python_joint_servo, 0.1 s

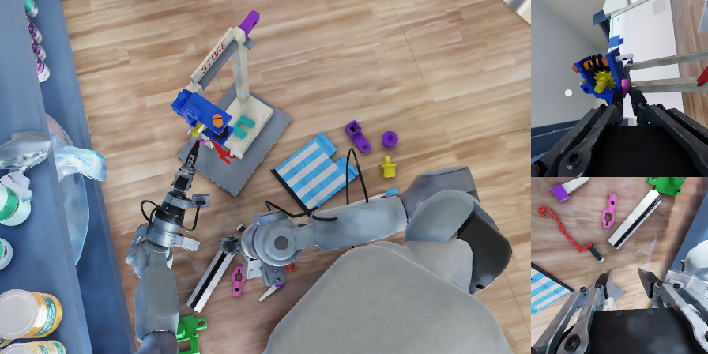R joints -59 59 -24 115 -85 1 -72, 313 -39 171, 38 15 -91, 43 85 32, 47. L joints 33 -82 29 -34 86 -19 -69, 509 -135 298, 33 -88 34, 31 -24 -92, 12. Camera 116 44 1433, 19 -20 -96, -72 -69 0
right.servo_j([-1.035, 1.035, -0.418, 2.015, -1.490, 0.022, -1.258])
right.gripper.move(0.047)
left.servo_j([0.579, -1.424, 0.504, -0.598, 1.498, -0.332, -1.197])
left.gripper.move(0.012)

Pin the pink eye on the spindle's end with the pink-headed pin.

right.servo_j([-1.027, 1.135, -0.427, 1.935, -1.479, -0.023, -1.351])
right.gripper.move(0.048)
left.gripper.move(0.000)
